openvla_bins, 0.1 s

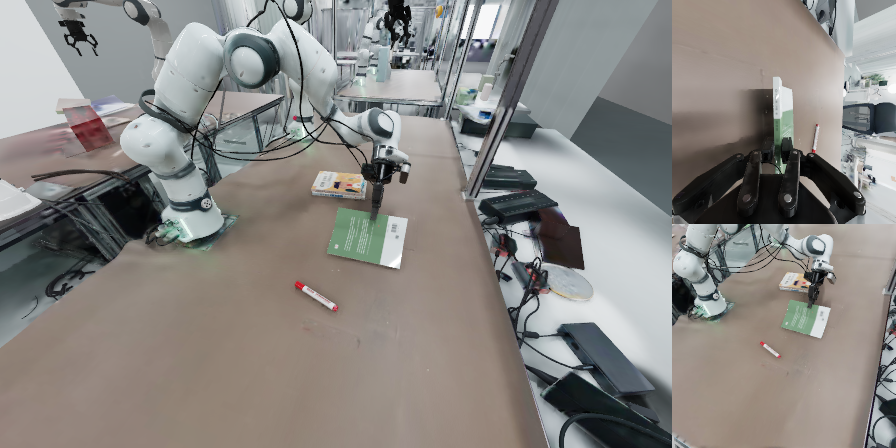R 130 -25 804, -18 98 -10, -20 -14 -97, 11. Camera 580, 0 -77 -64

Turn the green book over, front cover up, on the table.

124 122 117 142 132 125 0
